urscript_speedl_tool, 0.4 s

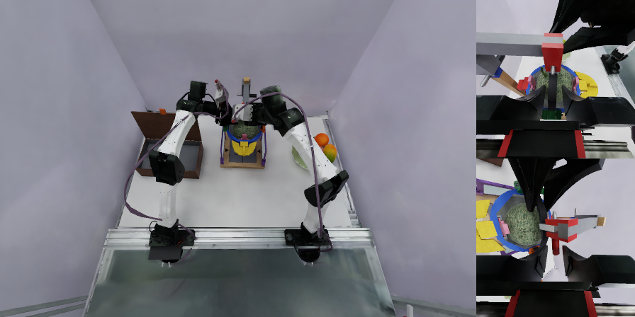R 85 628 585, -47 59 65, 5 -72 69, 36. L 0 671 594, 98 18 -2, -1 -3 -100, 39. Camera 973, 1 87 50, 100 -2 0

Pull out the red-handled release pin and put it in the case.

speedl(in_tool([0.000, 0.000, 0.000, 0.00, 0.00, 0.00]), a=5) # right
rq_move(154) # right
speedl(in_tool([0.013, 0.016, -0.110, 0.17, -0.04, 0.00]), a=5) # left
rq_move(90) # left
